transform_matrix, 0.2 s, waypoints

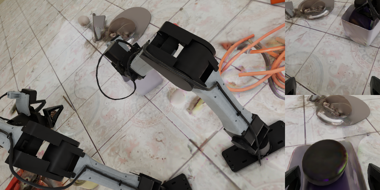R 498 42 172, 91 7 -40, 8 -100 2, 79. L 351 335 297, 68 -51 -53, -68 -70 -21, 84. Camera -225 -83 708, 67 18 -72, -29 -83 -48
right matrix: 0.402 0.082 0.912 0.498 0.051 -0.996 0.067 0.042 0.914 0.020 -0.405 0.172; gripper: 0.079
left matrix: 0.266 -0.684 0.680 0.351 -0.504 -0.700 -0.506 0.335 0.822 -0.208 -0.531 0.297; gripper: 0.084

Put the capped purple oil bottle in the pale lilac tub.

right matrix: 0.377 0.084 0.923 0.467 0.035 -0.996 0.076 0.041 0.926 0.004 -0.378 0.218; gripper: 0.080
